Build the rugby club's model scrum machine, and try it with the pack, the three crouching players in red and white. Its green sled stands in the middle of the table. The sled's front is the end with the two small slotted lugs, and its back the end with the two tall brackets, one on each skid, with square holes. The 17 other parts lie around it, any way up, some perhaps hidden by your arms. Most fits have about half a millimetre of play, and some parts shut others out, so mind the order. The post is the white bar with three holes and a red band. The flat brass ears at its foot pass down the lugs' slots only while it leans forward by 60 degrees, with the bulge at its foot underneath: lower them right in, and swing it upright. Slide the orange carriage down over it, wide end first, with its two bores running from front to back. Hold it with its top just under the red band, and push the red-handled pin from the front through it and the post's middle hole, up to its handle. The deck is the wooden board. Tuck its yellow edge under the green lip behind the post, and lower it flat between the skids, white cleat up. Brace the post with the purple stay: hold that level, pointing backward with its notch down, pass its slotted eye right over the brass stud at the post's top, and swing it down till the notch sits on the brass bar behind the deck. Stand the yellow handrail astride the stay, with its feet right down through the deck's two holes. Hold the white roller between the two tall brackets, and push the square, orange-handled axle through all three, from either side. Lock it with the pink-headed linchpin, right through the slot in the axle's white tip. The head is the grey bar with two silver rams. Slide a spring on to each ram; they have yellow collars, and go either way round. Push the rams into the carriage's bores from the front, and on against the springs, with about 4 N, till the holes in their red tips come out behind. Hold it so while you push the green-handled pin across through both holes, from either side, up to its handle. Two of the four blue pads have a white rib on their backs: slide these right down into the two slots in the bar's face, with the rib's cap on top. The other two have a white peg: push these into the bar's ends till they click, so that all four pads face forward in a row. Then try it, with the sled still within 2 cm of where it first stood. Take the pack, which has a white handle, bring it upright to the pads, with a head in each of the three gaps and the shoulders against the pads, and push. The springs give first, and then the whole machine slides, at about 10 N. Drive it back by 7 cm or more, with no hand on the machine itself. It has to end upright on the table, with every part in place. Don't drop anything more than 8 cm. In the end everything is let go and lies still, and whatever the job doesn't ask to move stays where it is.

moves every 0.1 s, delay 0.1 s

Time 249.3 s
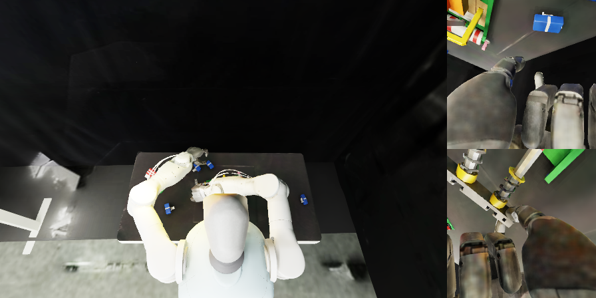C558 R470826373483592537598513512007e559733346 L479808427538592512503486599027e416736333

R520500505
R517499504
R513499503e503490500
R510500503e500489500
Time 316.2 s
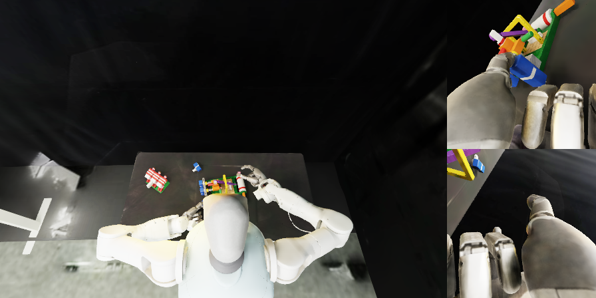C558 R530789391409529528460448424066e623747306 L478827359585498552500600504058e389751295

L498500510
L499500506
hold
hold
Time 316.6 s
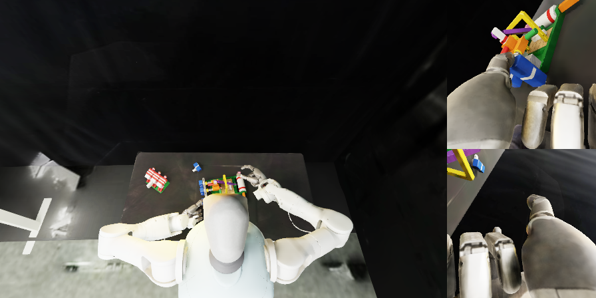C558 R530789391409529528460448424066e623747306 L478826362585498553499600505058e389752296

hold
L499500505
L498500509
L498500510
L498500510
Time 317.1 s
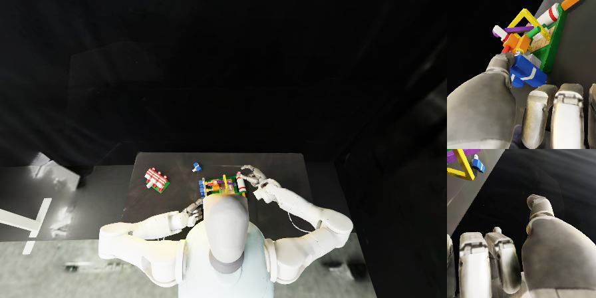C558 R530789391409529528460448424066e623747306 L477827365585498553499600505058e390752296

L499500506
hold
hold
hold
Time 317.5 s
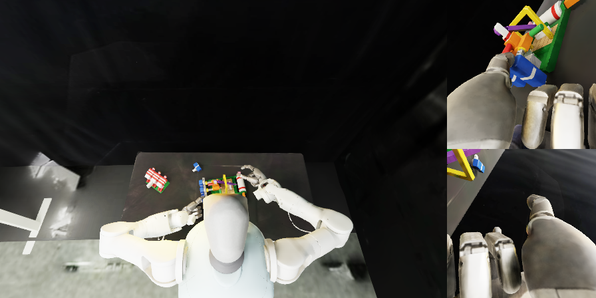C558 R530789391409529528460448424066e623747306 L477827367585498552500600505058e390752297

L500500500500500500515
L500500500500500500515
L500500500500500500511
hold
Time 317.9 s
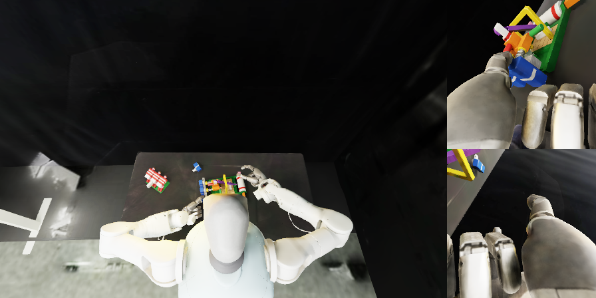C558 R530789391409529528460448424066e623747306 L477826367585498552500600505066e390752297

hold
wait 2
L492498498
L484497496
L482497494
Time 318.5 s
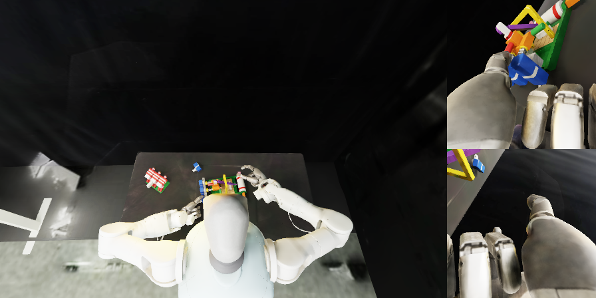C558 R530789391409529528460448424066e623747306 L475826366585498553500600505067e389751296

L483497494
L490499497
L498500499
hold
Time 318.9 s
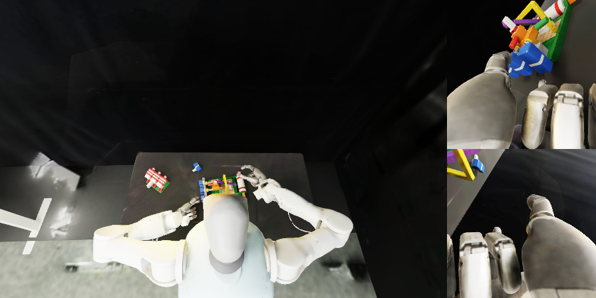C558 R530789391409529528460448424066e623747306 L469825365585498553500600505067e387748293

hold
L494492507506506505505
L488483515512511509505
L482479527517513517500
L481478535520516523500
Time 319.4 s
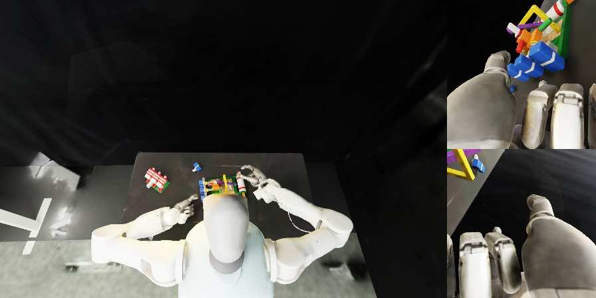C558 R530789391409529528460448424066e623747306 L466820369591502542490598518070e386745293

L483482540519515527500
L485486542518513529500
L489492543516512531500
L491498543515511532500
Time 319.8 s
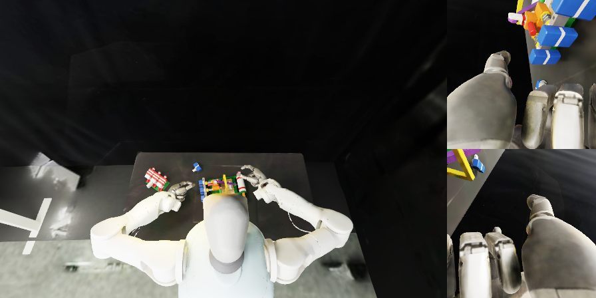C558 R530789391409529528460448424066e623747306 L459815386591531526460577549071e388742298

L495505544513510533500
L498510544511509534500
L502516543509510533500
L504521543508510532500
